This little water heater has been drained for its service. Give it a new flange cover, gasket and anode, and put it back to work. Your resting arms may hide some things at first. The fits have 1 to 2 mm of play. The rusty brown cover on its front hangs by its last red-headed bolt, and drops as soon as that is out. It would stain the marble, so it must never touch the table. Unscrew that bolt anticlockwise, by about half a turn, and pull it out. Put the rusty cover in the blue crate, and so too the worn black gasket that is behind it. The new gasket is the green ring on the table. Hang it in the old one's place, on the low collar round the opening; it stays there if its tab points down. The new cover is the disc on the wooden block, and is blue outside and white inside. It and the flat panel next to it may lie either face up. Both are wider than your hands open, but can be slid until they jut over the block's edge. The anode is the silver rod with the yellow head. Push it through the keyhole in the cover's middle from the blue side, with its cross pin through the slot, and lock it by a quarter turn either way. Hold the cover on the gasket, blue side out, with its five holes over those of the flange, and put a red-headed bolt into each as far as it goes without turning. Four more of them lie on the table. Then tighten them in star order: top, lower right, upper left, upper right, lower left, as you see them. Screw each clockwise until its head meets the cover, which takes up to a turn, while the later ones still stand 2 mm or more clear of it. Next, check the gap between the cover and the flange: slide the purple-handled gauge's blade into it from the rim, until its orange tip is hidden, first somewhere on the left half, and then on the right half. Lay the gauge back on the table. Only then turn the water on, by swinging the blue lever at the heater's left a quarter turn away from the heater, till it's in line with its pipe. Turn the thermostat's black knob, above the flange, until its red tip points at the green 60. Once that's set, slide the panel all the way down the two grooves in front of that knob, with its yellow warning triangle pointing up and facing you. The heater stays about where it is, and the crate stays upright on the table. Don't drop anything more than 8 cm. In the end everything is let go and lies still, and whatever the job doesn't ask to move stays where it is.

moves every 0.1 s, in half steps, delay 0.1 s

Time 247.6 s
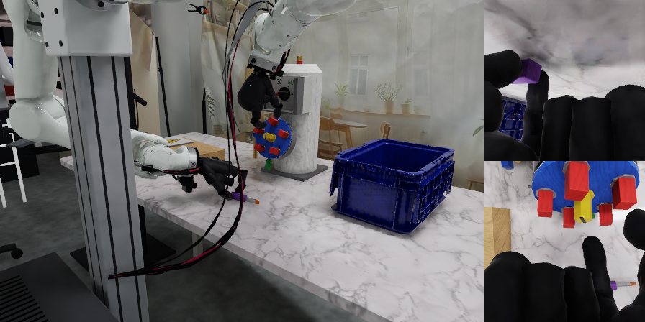C517 R521543489563575517577438487028e535468405 L495590464548579463560502580014e371536463

L488450560511500503490
L480460596515498505490
L475464614518496505490
L473462629520498506490
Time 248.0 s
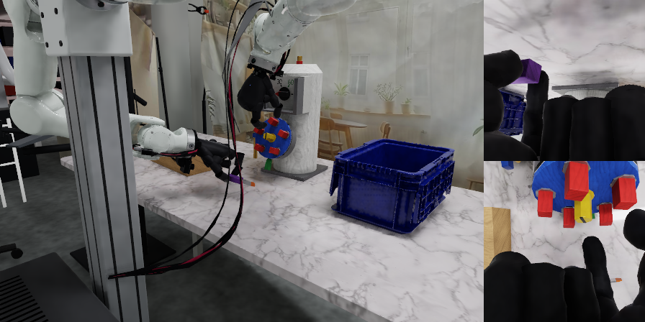C517 R521543489563575517577438487028e535468405 L492581477546583469559498581014e367533471

L471460633518498508490
L477454636514498509490
L481452632508500512490
L492448620498500515490
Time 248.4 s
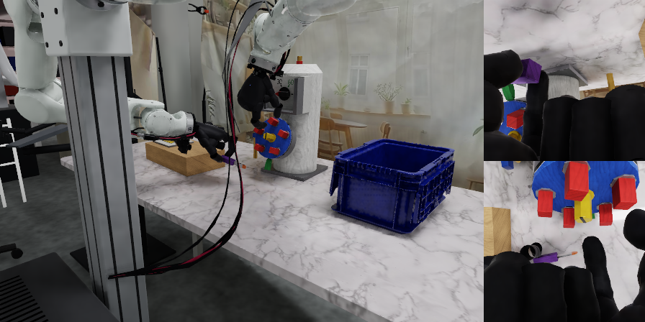C517 R521543489563575517577438487028e535468405 L487575502539589477559495581014e364527484

L498446612491500517490
L512436601480502519490
L518432601469502523490
L528428592470500520490
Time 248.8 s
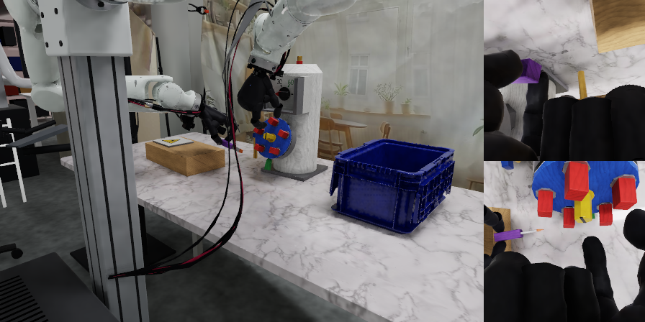C517 R521543489563575517577438487028e535468405 L486566521525590464560515579014e368520495

L533434579471500519490
L539464530481500509490
L544486497
L526504478
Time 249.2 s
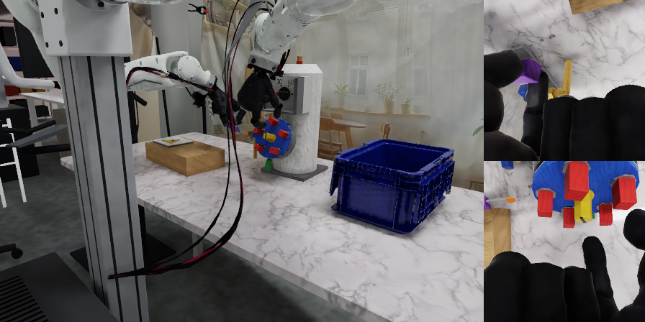C517 R521543489563575517577438487028e535468405 L492556532516585449557534575014e381516504

L510504488
hold
hold
L507502499499504501490
L513502496497506500490
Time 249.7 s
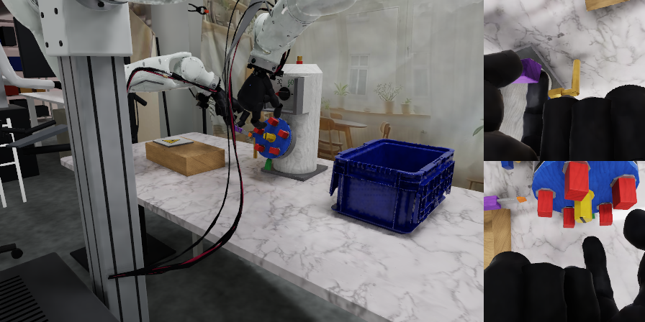C517 R521543489563575517577438487028e535468405 L494557530515584448558535574014e383517503

L513502493497506500490
L513502493497506500490
L516502493497508500490
L514502495497506500490
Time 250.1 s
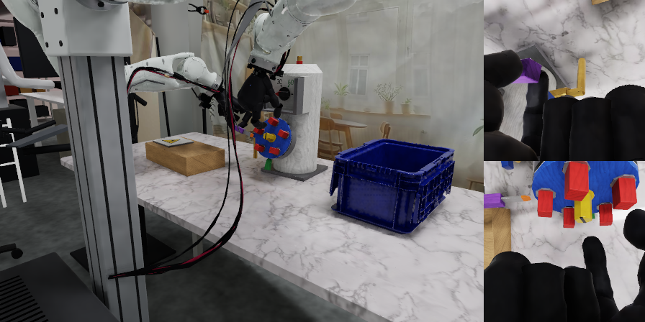C517 R521543489563575517577438487028e535468405 L496557529513583446561536571014e385517504

L513504493497504500490
L513504491497504500490
L512502489
L512502489
